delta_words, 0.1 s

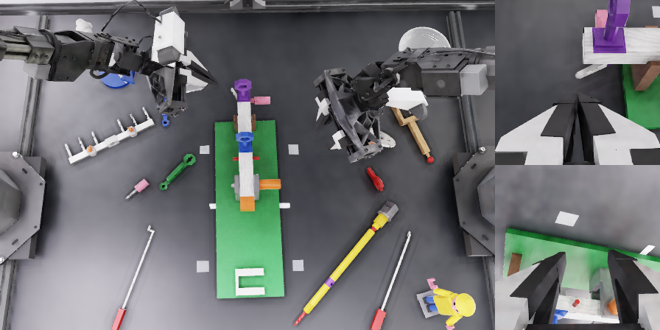R 120 720 264, -37 92 -12, 35 2 -94, 31. L -79 731 374, 82 58 2, 4 -1 -100, 0. Camera 800, -1 96 29, 100 1 0

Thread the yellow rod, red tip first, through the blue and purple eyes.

R right 25 down 5 near 32 tipaway 1 ccw 7 tipright 3 open 1 L right 0 tipaway 0
